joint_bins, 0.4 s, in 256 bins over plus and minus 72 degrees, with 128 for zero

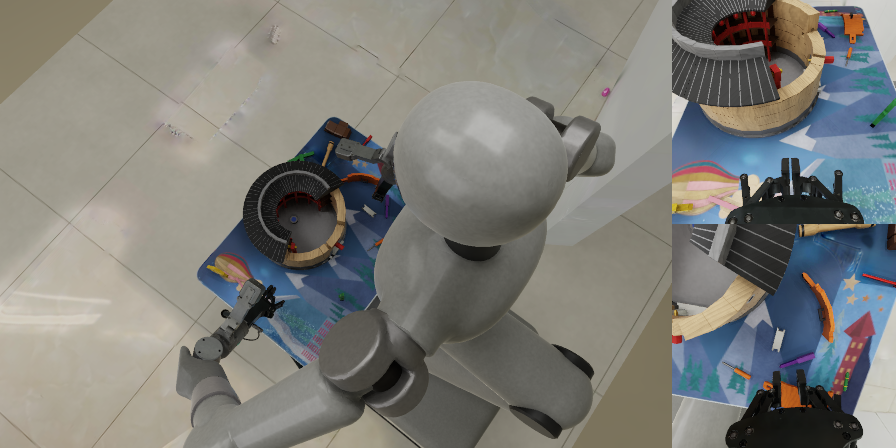R joints -15 32 -26 -116 75 65 -53, 245 -166 132, 17 8 -98, 29 -96 -3, 17. L joints -41 49 102 -58 -42 -36 -38, 298 191 89, 8 -81 -58, -99 -10 0, 2. Camera 14 285 1431, 19 -23 -95, -78 -63 0

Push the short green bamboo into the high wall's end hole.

129 142 127 134 138 120 132 57 128 128 128 128 128 128 128 6
